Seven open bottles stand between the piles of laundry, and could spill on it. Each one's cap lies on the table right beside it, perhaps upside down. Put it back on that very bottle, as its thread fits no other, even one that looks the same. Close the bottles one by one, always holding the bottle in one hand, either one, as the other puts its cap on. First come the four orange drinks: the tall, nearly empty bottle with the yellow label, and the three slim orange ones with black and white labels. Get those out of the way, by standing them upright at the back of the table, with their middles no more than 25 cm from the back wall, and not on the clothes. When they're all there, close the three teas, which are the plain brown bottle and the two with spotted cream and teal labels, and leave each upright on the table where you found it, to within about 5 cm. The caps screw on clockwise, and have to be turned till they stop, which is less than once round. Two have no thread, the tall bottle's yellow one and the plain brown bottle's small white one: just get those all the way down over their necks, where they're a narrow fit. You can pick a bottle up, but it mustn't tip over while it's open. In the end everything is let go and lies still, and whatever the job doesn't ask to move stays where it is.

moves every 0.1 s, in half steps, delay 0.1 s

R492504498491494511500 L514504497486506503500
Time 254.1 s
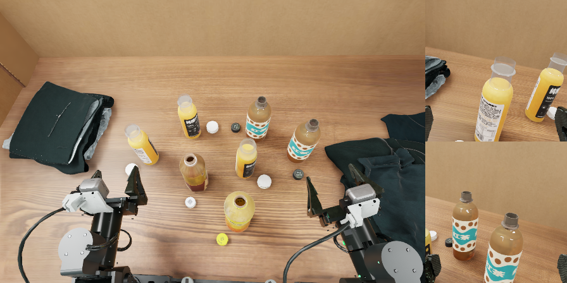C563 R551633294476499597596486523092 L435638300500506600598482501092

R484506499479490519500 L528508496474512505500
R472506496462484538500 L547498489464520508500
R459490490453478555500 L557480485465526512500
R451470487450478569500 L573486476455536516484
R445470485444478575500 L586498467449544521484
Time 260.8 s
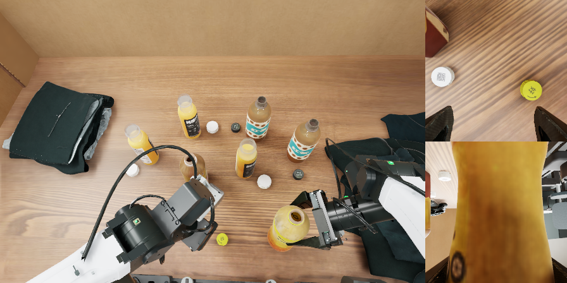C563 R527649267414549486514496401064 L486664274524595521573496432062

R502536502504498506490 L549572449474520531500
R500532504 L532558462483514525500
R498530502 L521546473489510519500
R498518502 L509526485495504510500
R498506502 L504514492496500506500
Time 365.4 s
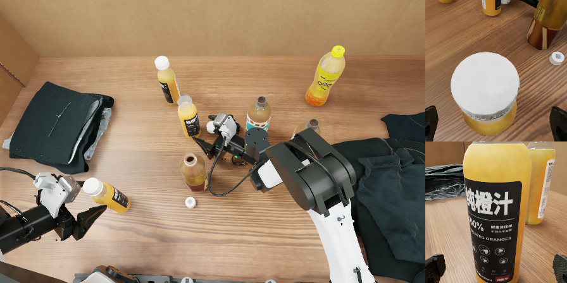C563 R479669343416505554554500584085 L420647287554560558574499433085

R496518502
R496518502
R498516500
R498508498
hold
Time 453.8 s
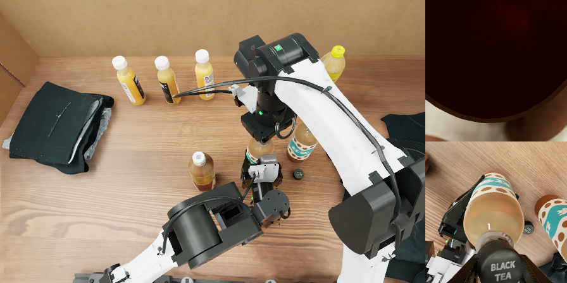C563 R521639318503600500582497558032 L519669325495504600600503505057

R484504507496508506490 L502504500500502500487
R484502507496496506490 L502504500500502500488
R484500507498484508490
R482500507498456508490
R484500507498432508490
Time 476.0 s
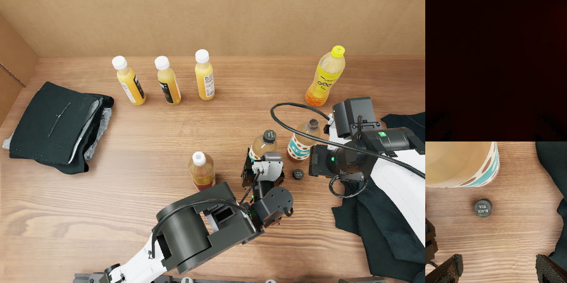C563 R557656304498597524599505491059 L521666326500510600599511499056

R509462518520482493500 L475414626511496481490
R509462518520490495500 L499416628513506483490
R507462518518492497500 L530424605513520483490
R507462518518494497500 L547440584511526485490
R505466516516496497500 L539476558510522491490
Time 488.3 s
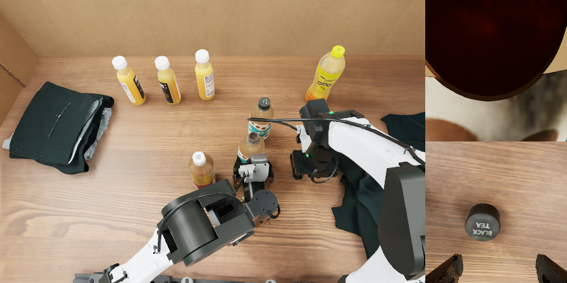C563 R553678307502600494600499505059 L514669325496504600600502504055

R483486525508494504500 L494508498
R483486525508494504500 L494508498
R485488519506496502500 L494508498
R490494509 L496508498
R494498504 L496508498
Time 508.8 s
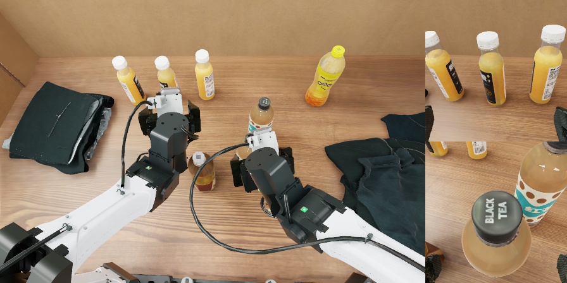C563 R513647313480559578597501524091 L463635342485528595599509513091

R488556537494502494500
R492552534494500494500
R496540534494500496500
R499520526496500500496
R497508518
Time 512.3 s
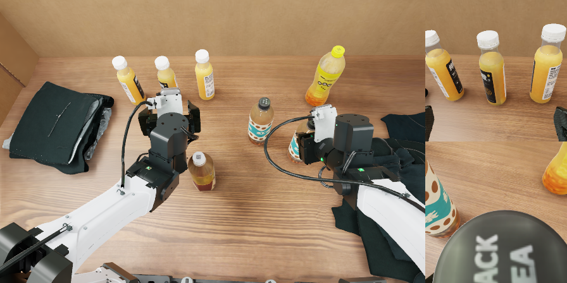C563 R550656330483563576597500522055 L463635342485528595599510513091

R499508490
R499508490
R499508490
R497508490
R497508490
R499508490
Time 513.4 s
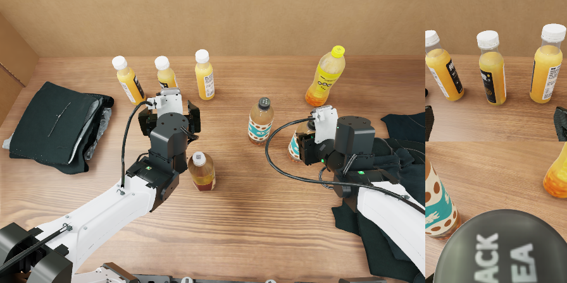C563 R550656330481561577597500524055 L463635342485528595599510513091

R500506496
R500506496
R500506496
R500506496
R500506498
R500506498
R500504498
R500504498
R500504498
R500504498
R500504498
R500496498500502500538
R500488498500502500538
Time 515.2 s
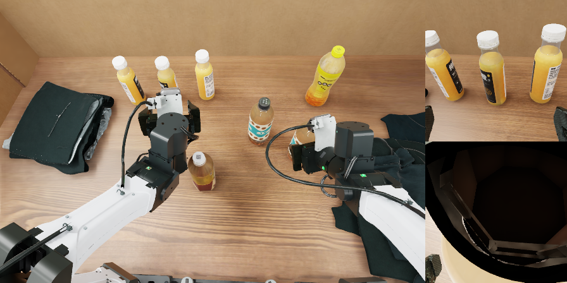C563 R551658323481569570597502524091 L463635342485528595599510513091

R511408489520500501500
R515416485518502499500
R515420481518500499500
R517408475518500499500
R518400467518500497500
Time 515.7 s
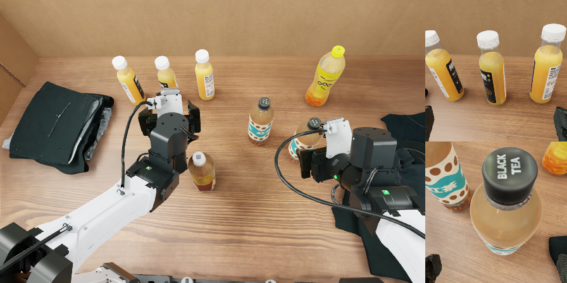C563 R553649313481568571597503523091 L463635342485528595599510513091

R515396481520500497500
R512388501524500497500
R509408518522500497500
R507428522520500497500
R505442524518500497500
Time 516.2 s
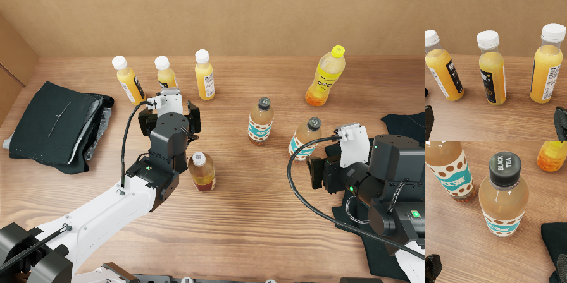C563 R554641307481567571597503523091 L463635342485528595599510513091

R507444522518500497500
R507444524520500497500
R507444524520500497500
R503452520516500497500
R503468514512500497500
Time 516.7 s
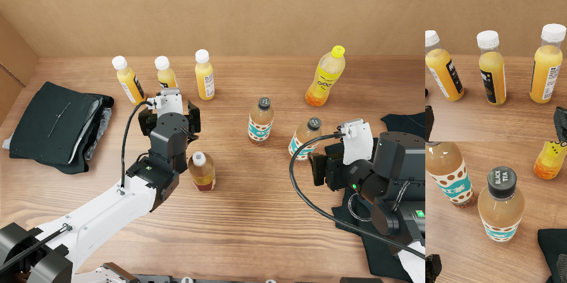C563 R554636309481564575597501524091 L463635342485528595599510513091

R502484508506500498500
R502494504
R502496502
hold
hold
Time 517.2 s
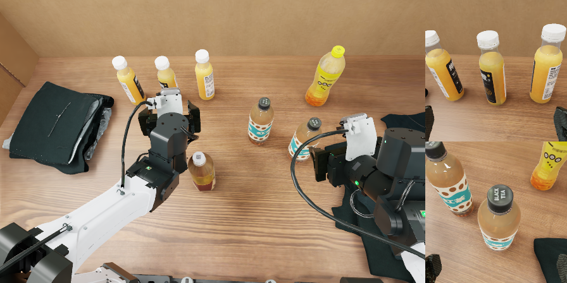C563 R554634310481562576597500524091 L463635342485528595599510513091

hold
hold
hold
hold
hold
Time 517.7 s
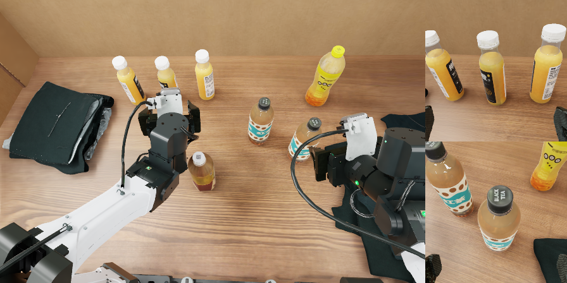C563 R554634310481562576597500524091 L463635342485528595599510513091

hold
hold
hold
hold
hold
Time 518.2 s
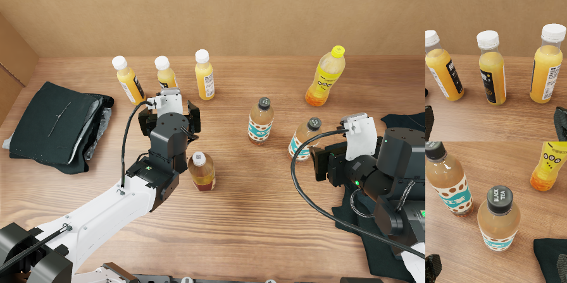C563 R554634310481562576597500524091 L463635342485528595599510513091

hold
hold
hold
hold
hold
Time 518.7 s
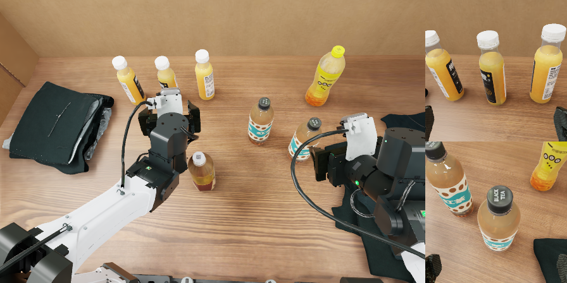C563 R554634310481562576597500524091 L463635342485528595599510513091

done
